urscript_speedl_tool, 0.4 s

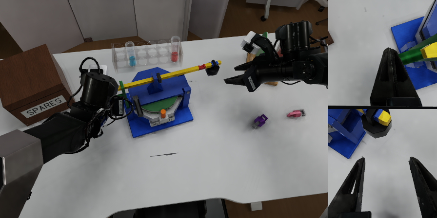R 196 563 393, -61 70 37, 60 11 79, 53. L -153 589 330, 0 71 70, 100 1 -1, 0. Camera 721, 0 89 45, 100 0 0

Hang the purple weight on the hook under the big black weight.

speedl(in_tool([-0.113, 0.028, -0.021, -0.35, -0.51, 1.31]), a=5) # right
rq_move(109) # right
speedl(in_tool([0.000, 0.000, 0.000, 0.00, 0.00, 0.00]), a=5) # left
rq_move(255) # left
